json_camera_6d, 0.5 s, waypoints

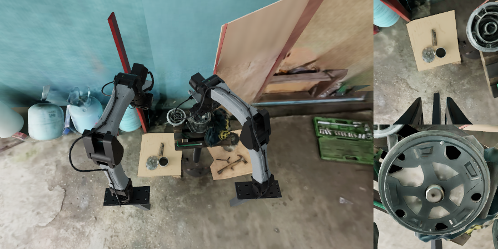R 83 -54 984, -4 41 91, 80 -53 28, 98. L -198 -88 925, 2 25 97, 98 19 -7, 22. Camera 993, 0 -47 -88
{"right": {"position": [0.083, -0.054, 0.984], "rotation": [-0.598, -0.740, 0.309, 0.801, -0.530, 0.279], "gripper": 0.098}, "left": {"position": [-0.198, -0.088, 0.925], "rotation": [0.202, -0.949, 0.241, 0.979, 0.190, -0.073], "gripper": 0.022}}

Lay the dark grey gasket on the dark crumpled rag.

{"right": {"position": [0.083, -0.054, 0.984], "rotation": [-0.598, -0.740, 0.310, 0.801, -0.530, 0.279], "gripper": 0.098}, "left": {"position": [-0.196, -0.092, 0.923], "rotation": [0.207, -0.952, 0.223, 0.978, 0.194, -0.079], "gripper": 0.022}}
